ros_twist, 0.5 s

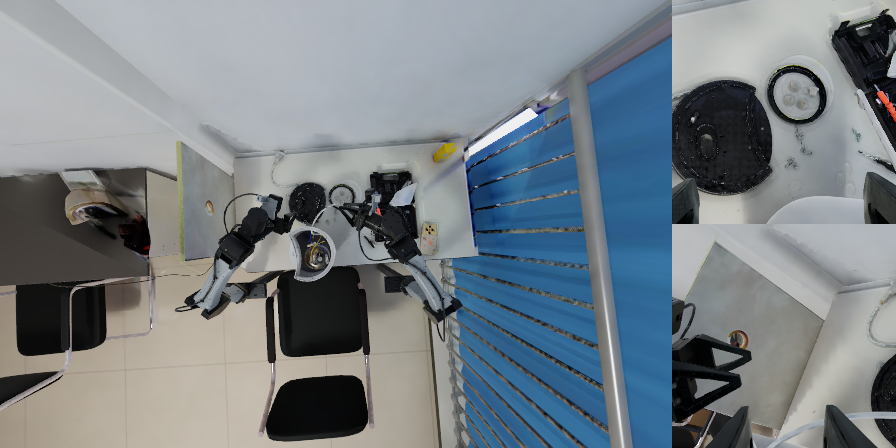R 348 -102 390, 50 84 -23, 42 -46 -78, 32. L 349 112 343, 49 -49 -72, -39 -86 32, 73. Camera 249 -73 1207, 5 1 -100, -4 -100 -1

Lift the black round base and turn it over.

right_twist: {linear: {x: 0.051, y: -0.014, z: 0.000}, angular: {x: 0.44, y: 0.05, z: -0.12}}
right_gripper: {position: 0.033}
left_twist: {linear: {x: 0.063, y: 0.021, z: -0.129}, angular: {x: 0.25, y: 0.21, z: 0.29}}
left_gripper: {position: 0.073}
